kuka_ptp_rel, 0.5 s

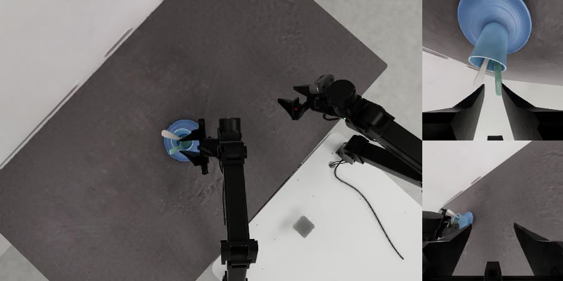R joints 3 53 44 -28 -11 30, 299 -253 190, 76 23 -60, -14 -85 -50, 86. L joints -46 128 110 -60 -56 89, 434 77 133, 66 51 -55, -71 67 -22, 33. Camera 340 51 1092, 4 -5 -100, -73 -68 0

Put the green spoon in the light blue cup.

R: GRIP(87.6)
L: PTP_REL {A1 -8.02, A2 -13.03, A3 -4.07, A4 -8.92, A5 -0.03, A6 -0.13}
L: GRIP(59.7)
